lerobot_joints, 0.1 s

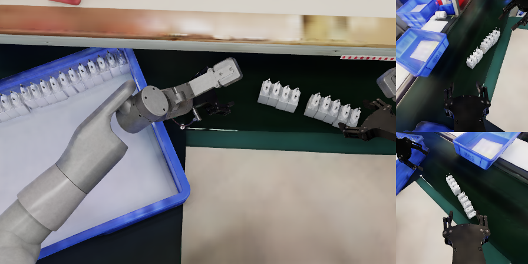R joints 15 60 -19 -89 32 34 44, 494 -311 120, 50 50 -71, 69 -72 -1, 71. L joints -44 23 54 -83 -19 42 -26, 548 -15 115, 48 -57 -67, -85 -48 -20, 71. Camera 120 17 1102, 32 1 -95, 3 -100 0
{"right_j1.pos": 15.0, "right_j2.pos": 59.6, "right_j3.pos": -18.5, "right_j4.pos": -89.1, "right_j5.pos": 32.3, "right_j6.pos": 34.3, "right_j7.pos": 44.2, "right_grip.pos": 100, "left_j1.pos": -43.9, "left_j2.pos": 23.3, "left_j3.pos": 53.7, "left_j4.pos": -82.5, "left_j5.pos": -19.2, "left_j6.pos": 41.6, "left_j7.pos": -25.6, "left_grip.pos": 100}

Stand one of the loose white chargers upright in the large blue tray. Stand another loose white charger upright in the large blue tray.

{"right_j1.pos": 22.1, "right_j2.pos": 59.3, "right_j3.pos": -23.5, "right_j4.pos": -81.8, "right_j5.pos": 27.9, "right_j6.pos": 29.9, "right_j7.pos": 52.6, "right_grip.pos": 100, "left_j1.pos": -50.4, "left_j2.pos": 18.2, "left_j3.pos": 58.7, "left_j4.pos": -73.5, "left_j5.pos": -16.4, "left_j6.pos": 37.1, "left_j7.pos": -31.4, "left_grip.pos": 100}
